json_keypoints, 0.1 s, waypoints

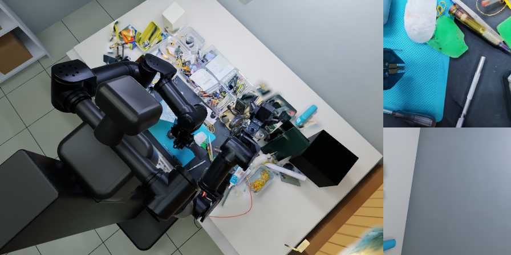R 563 -240 242, 95 12 -28, 13 -99 1, 107. L 197 -65 37, 0 0 -100, -100 -5 0, 2. Camera 32 -283 1234, 21 20 -96, 70 -72 0
{"right": {"points": [449.1, -254.0, 275.6, 555.4, -176.8, 241.8, 571.4, -302.4, 242.6]}, "left": {"points": [197.2, -64.9, 157.2, 185.7, -66.0, 37.2, 207.5, -65.0, 37.1]}}

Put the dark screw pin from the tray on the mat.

{"left": {"points": [195.4, -66.5, 140.7, 184.4, -67.0, 20.8, 204.3, -66.1, 20.6]}}
